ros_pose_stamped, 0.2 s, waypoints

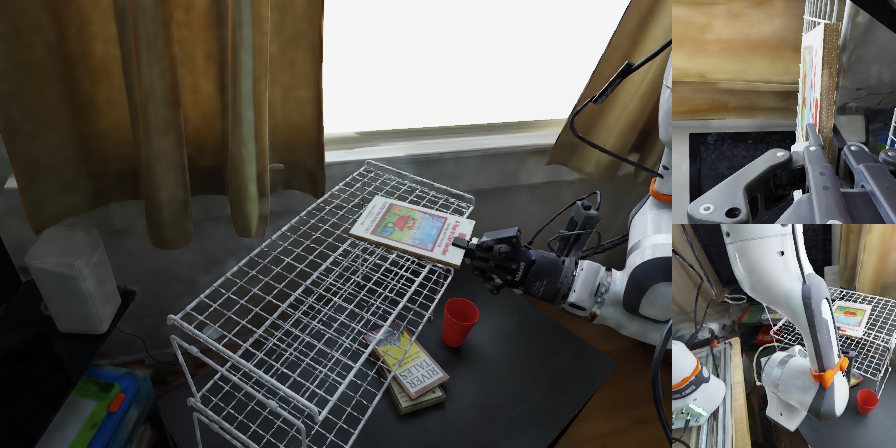R 491 23 393, 75 66 -2, -1 -2 -100, 10. Camera 39 451 869, 72 -32 -61, -35 -93 7
pose: {position: {x: 0.4908, y: 0.0227, z: 0.3925}, orientation: {x: -0.650, y: 0.294, z: -0.292, w: 0.637}}
gripper: {position: 0.0104}

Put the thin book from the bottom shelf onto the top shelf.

pose: {position: {x: 0.4917, y: 0.0254, z: 0.3886}, orientation: {x: -0.654, y: 0.301, z: -0.286, w: 0.632}}
gripper: {position: 0.0401}
